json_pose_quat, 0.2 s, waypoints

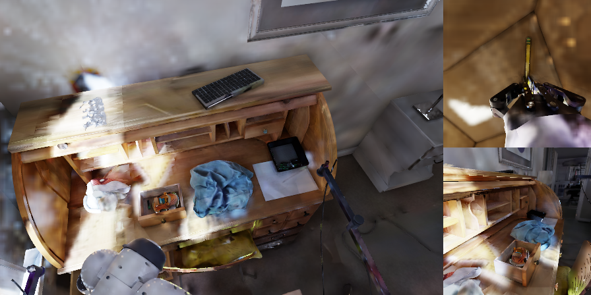R 347 416 32, 2 -5 -100, -88 48 -4, 6. Camera 67 37 1334, 57 -17 -80, -27 -96 1
{"arm": {"position": [0.347, 0.416, 0.032], "rotation": [0.003, 0.510, -0.860, 0.025], "gripper": 0.006}}

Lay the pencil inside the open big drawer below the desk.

{"arm": {"position": [0.348, 0.412, 0.034], "rotation": [0.004, 0.513, -0.858, 0.031], "gripper": 0.025}}
